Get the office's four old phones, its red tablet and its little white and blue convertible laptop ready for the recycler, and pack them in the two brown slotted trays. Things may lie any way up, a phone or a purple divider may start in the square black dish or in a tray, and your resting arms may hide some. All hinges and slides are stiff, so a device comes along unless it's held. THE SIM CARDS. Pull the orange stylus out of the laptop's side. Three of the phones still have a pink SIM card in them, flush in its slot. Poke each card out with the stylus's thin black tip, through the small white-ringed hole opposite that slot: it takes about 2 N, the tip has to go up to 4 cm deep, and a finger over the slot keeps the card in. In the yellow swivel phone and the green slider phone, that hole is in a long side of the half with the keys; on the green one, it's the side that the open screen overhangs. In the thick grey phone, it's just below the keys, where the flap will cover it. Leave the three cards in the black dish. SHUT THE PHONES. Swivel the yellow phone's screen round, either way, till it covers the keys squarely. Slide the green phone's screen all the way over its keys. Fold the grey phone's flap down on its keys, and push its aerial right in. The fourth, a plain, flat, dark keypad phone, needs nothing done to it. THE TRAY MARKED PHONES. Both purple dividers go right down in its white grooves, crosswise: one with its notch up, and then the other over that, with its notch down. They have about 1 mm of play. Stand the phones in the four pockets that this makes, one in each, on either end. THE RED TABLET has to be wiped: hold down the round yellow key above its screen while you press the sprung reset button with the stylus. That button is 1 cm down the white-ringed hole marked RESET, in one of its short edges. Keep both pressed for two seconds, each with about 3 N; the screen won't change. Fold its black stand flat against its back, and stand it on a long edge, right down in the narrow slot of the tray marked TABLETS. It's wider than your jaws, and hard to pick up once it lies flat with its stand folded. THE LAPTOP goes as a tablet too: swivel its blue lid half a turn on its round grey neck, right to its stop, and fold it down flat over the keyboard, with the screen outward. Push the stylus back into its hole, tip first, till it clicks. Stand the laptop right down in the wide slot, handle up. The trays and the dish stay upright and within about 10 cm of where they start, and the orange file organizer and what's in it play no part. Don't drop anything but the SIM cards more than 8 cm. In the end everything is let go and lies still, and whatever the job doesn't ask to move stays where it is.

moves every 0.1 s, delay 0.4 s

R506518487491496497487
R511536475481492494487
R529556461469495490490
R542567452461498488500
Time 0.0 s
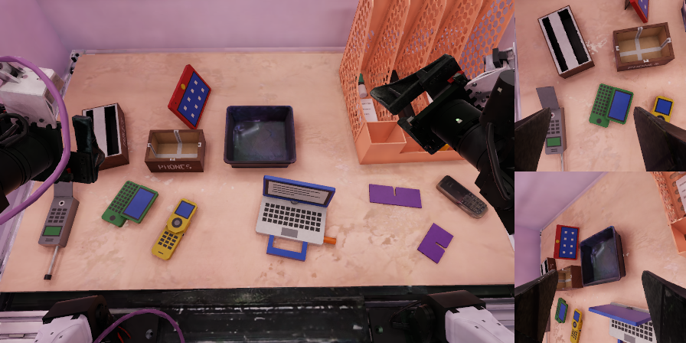C561 R557608342477536590571570491088 L421616325504558581599509489088

R550565451459500488500
R551560454460500488500
R552554457462500488500
R553551459464500488500
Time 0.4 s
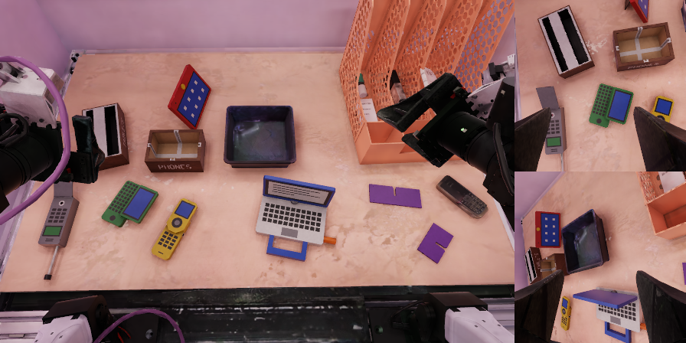C561 R563619336478552582574564479075 L421616325504558581599509489088

R556550462465500487500
R559549465466501487500
R555548466466502489500
R552547466466503491500
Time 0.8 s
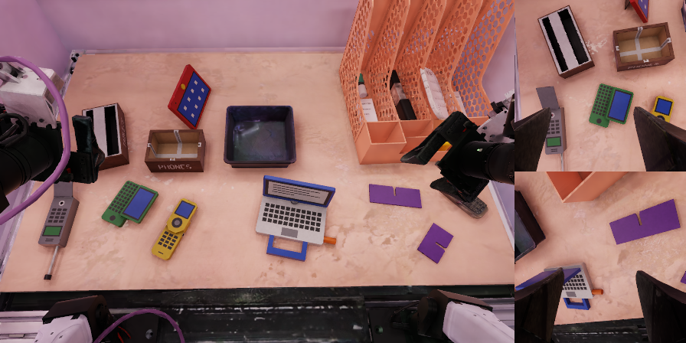C561 R581638324489583555577542453075 L421616325504558581599509489088

R539538472472502495500
R528529478478501499500
R517513487488500499500
R511501494494499498500
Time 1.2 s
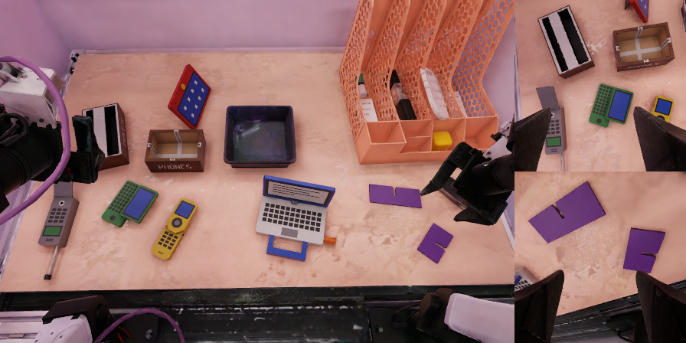C561 R596656314497597523577516438075 L421616325504558581599509489088

R507495497497498497500
R506494498498498498500
R505494498
R505494499
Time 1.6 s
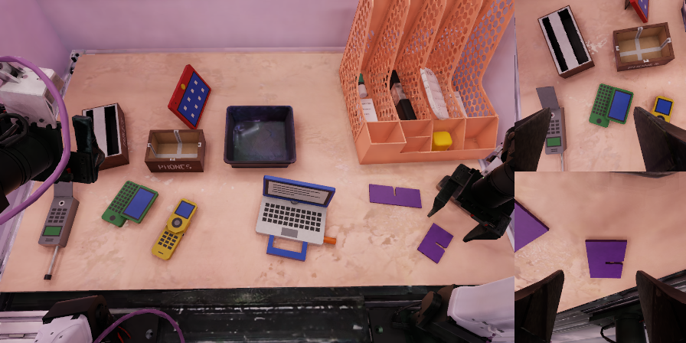C561 R604666308498600501575503434075 L421616325504558581599509489088

R504495498
R502498497
R500500495
R499501496
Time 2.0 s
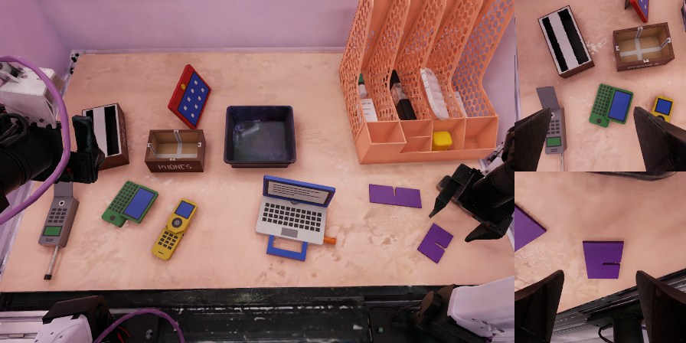C561 R605666308499600501576502435075 L421616325504558581599509489088

R499501498
hold
hold
hold
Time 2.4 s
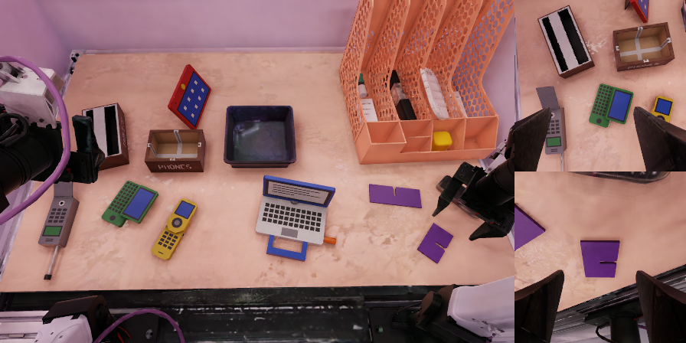C561 R606665308500600500576500435075 L421616325504558581599509489088

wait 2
R500510500
R499517500
R499522498
R498524498
R499521500
R500517501
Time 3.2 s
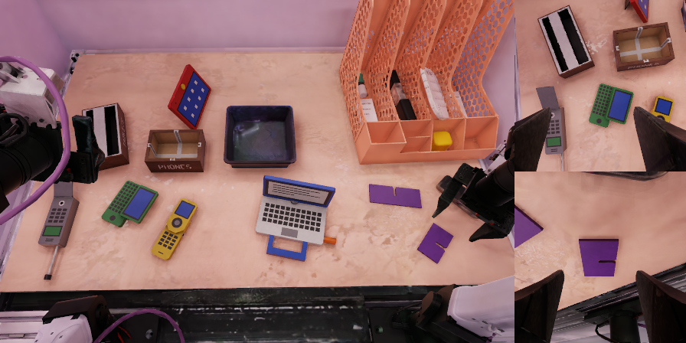C561 R605666308500600499576500435075 L421616325504558581599509489088

R500512501
R500511501
R499512500
R499514499
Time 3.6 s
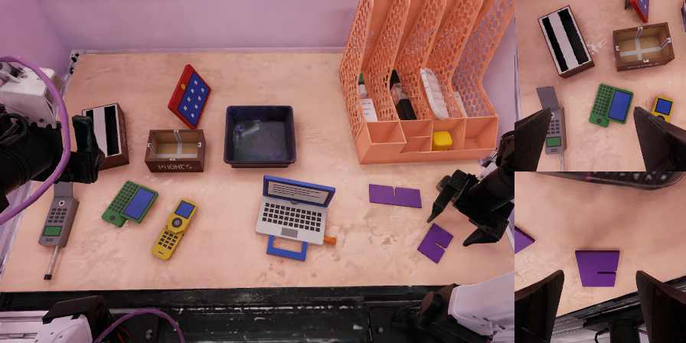C561 R605671307499600498576499435075 L421616325504558581599509489088

R498515498
R498512498
R499508499
R498506499
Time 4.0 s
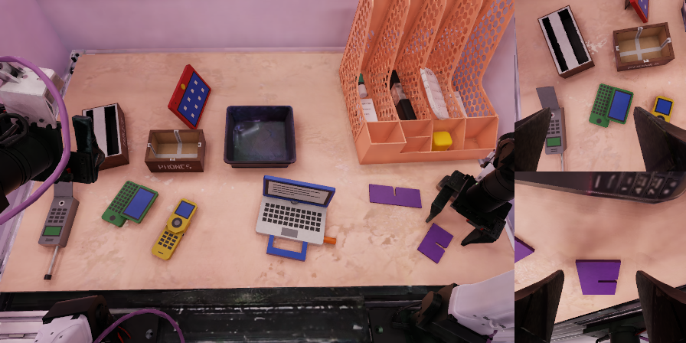C561 R606673307500600499576500435075 L421616325504558581599509489088

R498505499
R498504498
R498504497
R498504497
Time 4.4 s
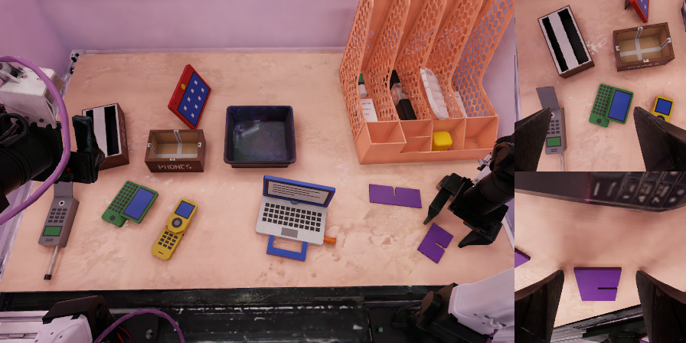C561 R605676307500600499576500435075 L421616325504558581599509489088

R498503499
R498503498
R498502498500501500460
R498503498500501500460
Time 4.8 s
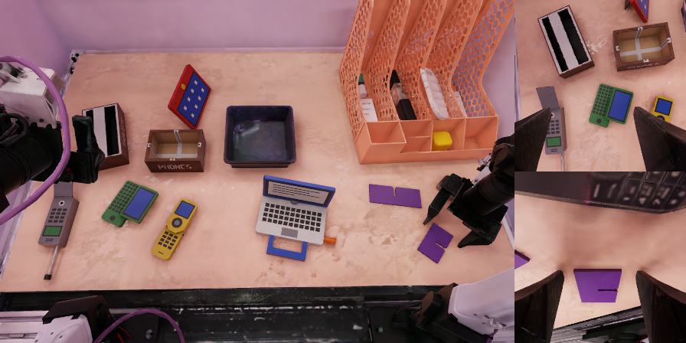C561 R605676307500600499576500435075 L421616325504558581599509489088

R499502499500501500460
R499501499500501500460
R499501499500501500460
R499501499500501500460
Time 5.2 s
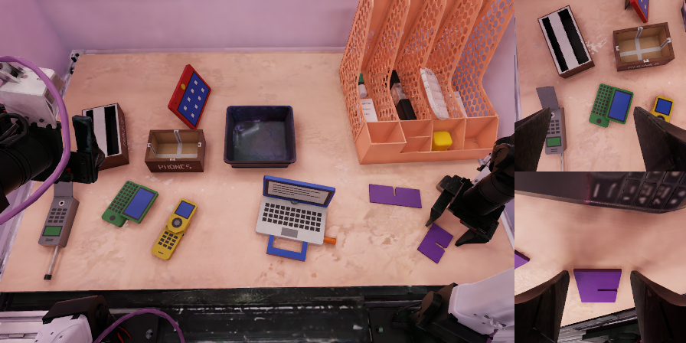C561 R605676307500600499576500435055 L421616325504558581599509489088

hold
hold
hold
hold
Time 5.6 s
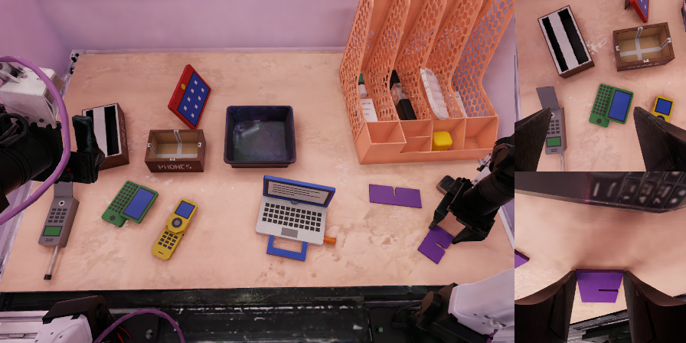C561 R605676307500600499576500435047 L421616325504558581599509489088

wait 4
R494484494497504502490
R489467488494507504490
R470451492492513507490
R453438500492517507490
R437436510494519508490
R424439514494518509490
R420444515493520510490
R420447516492521509490
R419451518493521509490 L507496504506502512460
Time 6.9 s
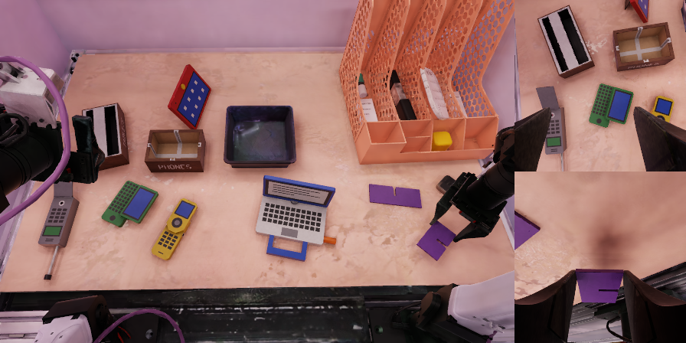C561 R599666307496600493570498429047 L421616325504558581599509489088

R418456520492521510490 L513492509512505524460
R417464521491521510490 L530492508516508536460
R416468522491521511490 L534487507521507543484
R415472522491521510490 L540486506524507546489
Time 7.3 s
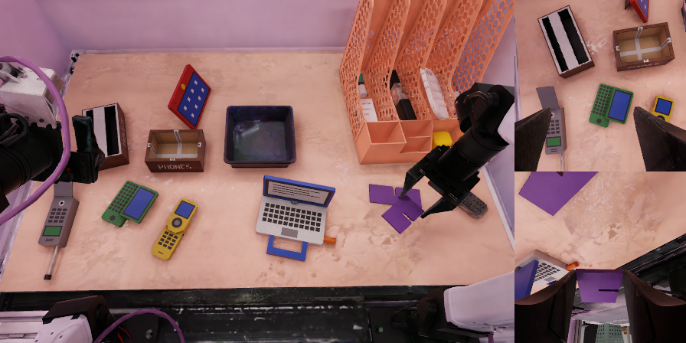C561 R577651314489599492563501422047 L421616325503558581599509490083

R414474522491521511490 L542487505524507545500
R413479522491520510490 L546489505524508544500
R413483522490520510490 L551490505523509543500
R416490521491517509490 L556492503522511541500
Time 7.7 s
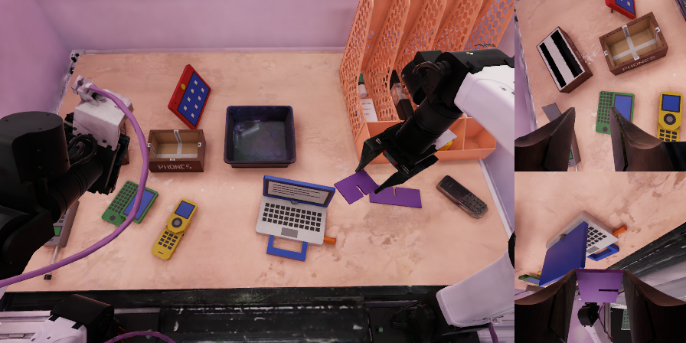C561 R552641323480598490552502415047 L437619324504551586587541472036

R419494521493515509490 L559494501521513540500
R434499515495510507490 L561495499520515537500
R447500510496506506490 L564498497519517536500
R467496504497504505490 L560503496516517536500
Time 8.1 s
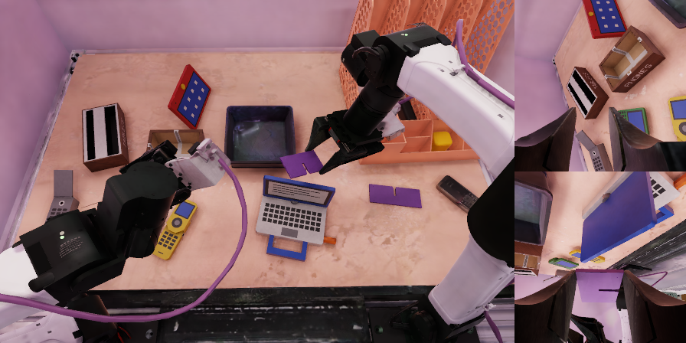C561 R529638330473596489542501409047 L456621324505539592556575465035

R481492502498503504490 L556506496515516535500
R489489499499503504490 L543506497512513529500
R491488499500502504490 L533505498510509524500
R491489498500501504490 L518497499507505513500
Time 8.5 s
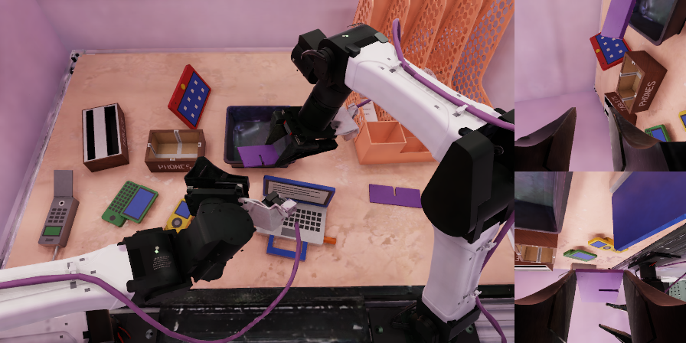C561 R508641335468594486534498406047 L480628322511529595504596471035

R492489497499501503490 L509492500506501505500
R493490497 L504488501504499500500
R494491498 L502489502503498498500
R497496497 L501491501502498498500
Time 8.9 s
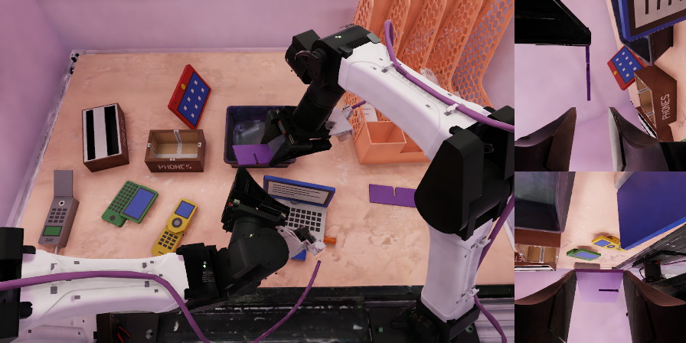C561 R506641336467593485532497405047 L494634321518526595467593480035

R500499497 L501492501502498497500
R502500498 L502492501502499497500
R502500498 L502493501502499497500
L503494501
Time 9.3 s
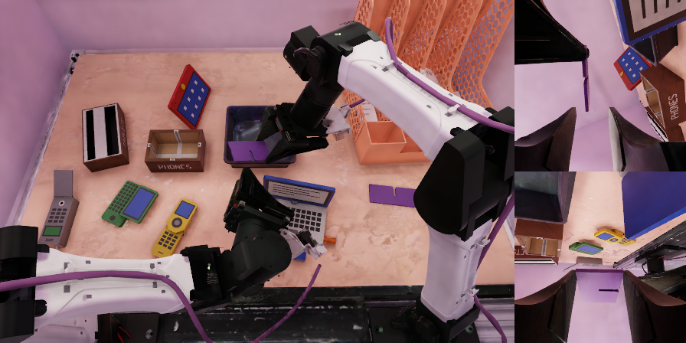C561 R504639336464592486532498405047 L496634321518525595463591483035

L502497501
hold
hold
hold
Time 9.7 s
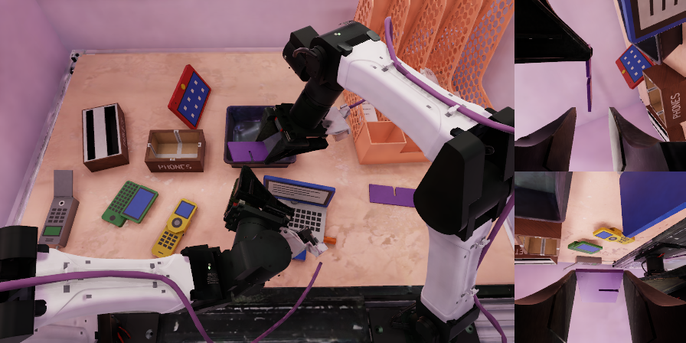C561 R504639335464592485532497405047 L495632321518523596465592484035

hold
hold
L500503508
L500505515
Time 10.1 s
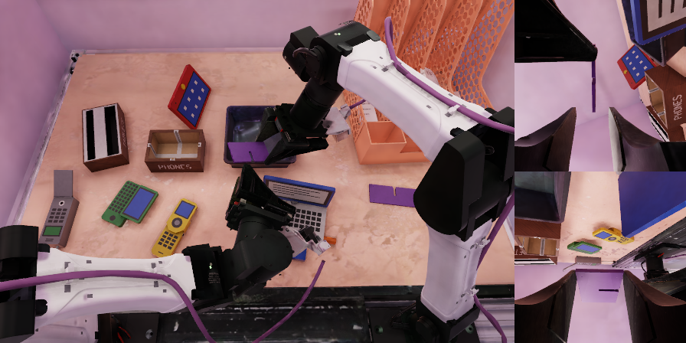C561 R504639335464592485532497405047 L496631321518522596466593485035

L501506519
L501505521499501500500
L502502519
L504500516
L505499512
L504500512
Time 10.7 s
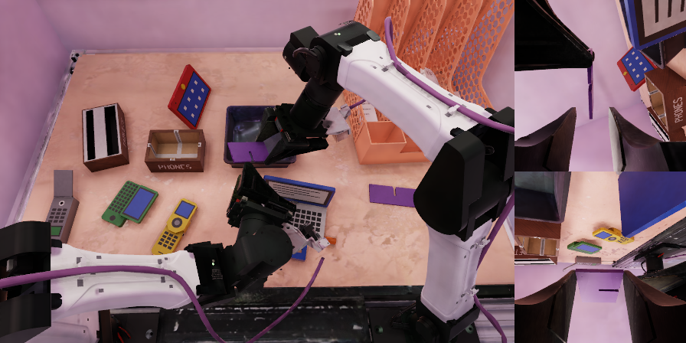C561 R504639335464592485532497405047 L496633324517522596464592485035

L503500512
L503500514
L503500513
L503499510
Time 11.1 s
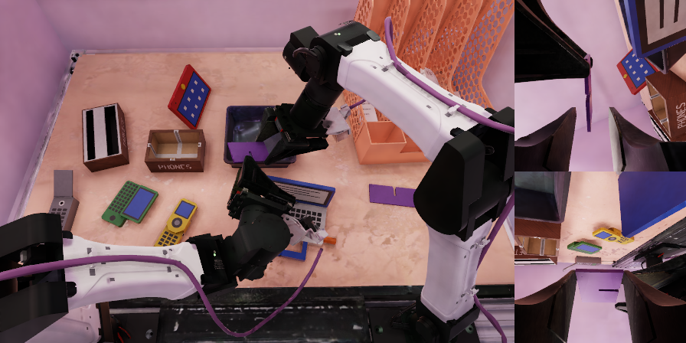C561 R504639335464592485532497405047 L497634327517523596464592484035

L502499507
L501498506
L500498506
L500498506
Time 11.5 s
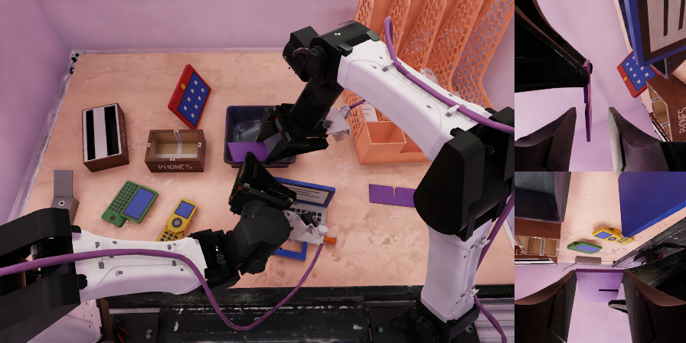C561 R504639335464592485532497405047 L497635330517523596464592484035

L500498505
L500498504
L501499502
L501499501500501499465
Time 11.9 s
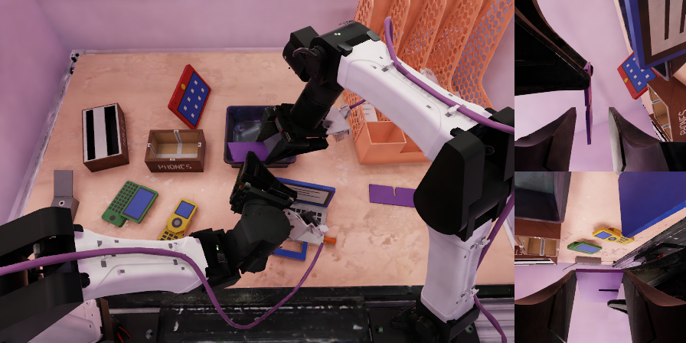C561 R504639335464592485532497405047 L497635330518523596464592485035

L500499501500500500465
L500499500500500500478
L499500500
hold
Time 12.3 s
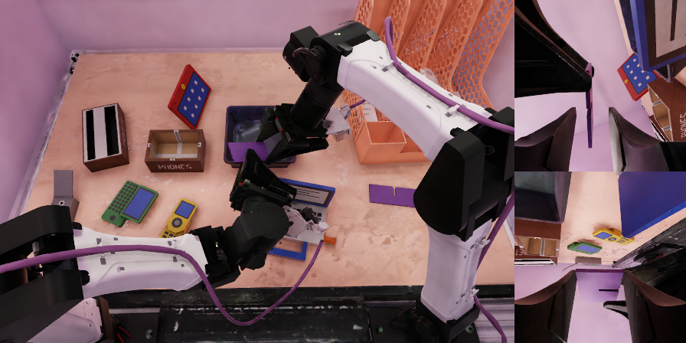C561 R504639335464592485532497405047 L497635331518523596465592484028

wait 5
R500500500500500501522 L488505495491498493498
R500500500500500501522 L476510489481497485498
R508492496498499499521 L454514485471488475498
R516484492495499497500 L438515483464479467498
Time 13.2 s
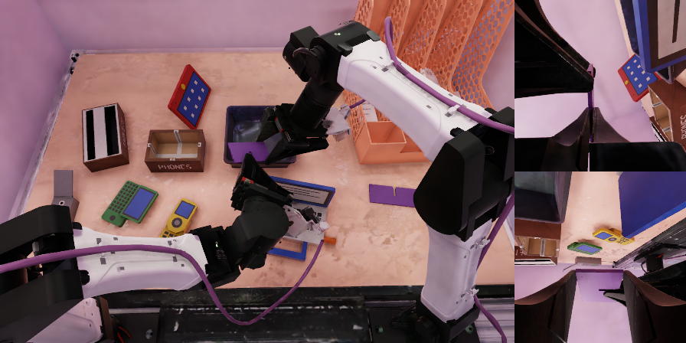C561 R504639335464592485532497405047 L498634331519523595465593485003

R516471500498500499500 L436517486461471462498
R514460511502501501500 L440519489460468461497
R511471511 L449521494462466461497
R508489505 L455521496464465462497
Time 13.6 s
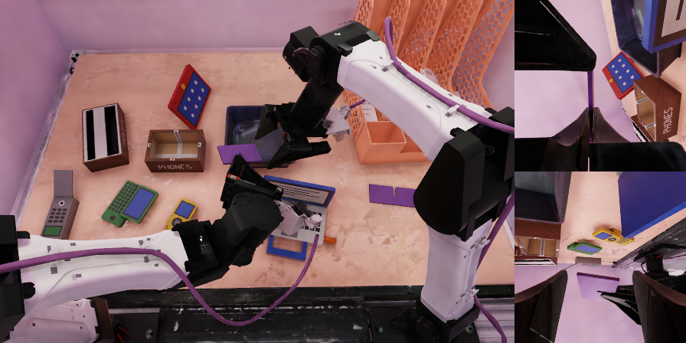C561 R504639335465592484532496405068 L491633330519533593482594470003

R505508498495499497500 L463520501467464462497
R503512498495499497500 L469518504470463462497
R501511500496499498500 L476520510471462463497
R501510502497499498500 L480524513471461464497
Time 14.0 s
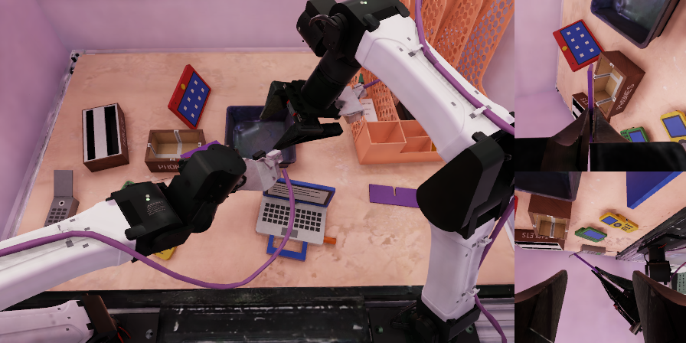C561 R507626338462592490531503405068 L472632333509555583532578446004

R500506502 L483524518473461467497
R500501502 L485522522475462469497
R501498501 L486518531481465474497
R501497501 L486515540487467477497
